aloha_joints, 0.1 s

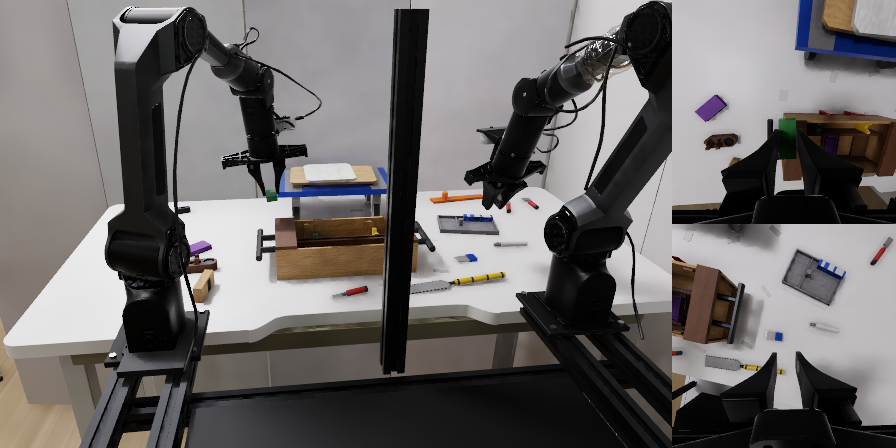R joints 8 67 -33 1 40 -8, 229 -270 132, 32 8 -94, 26 -97 0, 22. L joints -24 101 -71 0 52 -29, 340 151 139, 18 -9 -98, 7 -99 10, 21. Camera -617 126 475, 91 -10 -40, -11 -99 0
[-0.428, 1.759, -1.233, -0.004, 0.910, -0.505, 0.21, 0.131, 1.163, -0.572, 0.021, 0.700, -0.147, 0.22]

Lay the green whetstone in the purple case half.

[-0.511, 1.753, -1.199, -0.007, 0.859, -0.584, 0.00, 0.131, 1.163, -0.572, 0.021, 0.700, -0.147, 0.22]
